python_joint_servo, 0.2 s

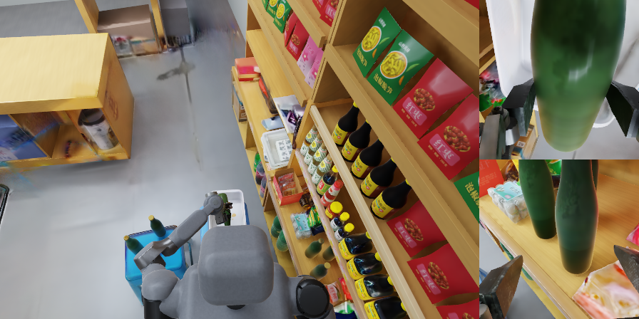R joints -131 71 25 108 26 31 30, 124 -381 147, 78 -40 -48, -46 -89 -1, 88. L joints 28 -70 24 -82 72 -31 64, 531 51 116, 33 -15 -93, -20 95 -23, 60. Camera -122 7 1573, 56 -3 -82, -3 -100 2
right.servo_j([-2.278, 1.247, 0.439, 1.894, 0.461, 0.538, 0.525])
right.gripper.move(0.088)
left.servo_j([0.488, -1.215, 0.422, -1.429, 1.261, -0.537, 1.120])
left.gripper.move(0.060)

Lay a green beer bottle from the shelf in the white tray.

right.servo_j([-2.281, 1.246, 0.445, 1.889, 0.467, 0.534, 0.529])
left.servo_j([0.455, -1.256, 0.465, -1.391, 1.308, -0.551, 1.116])
left.gripper.move(0.042)
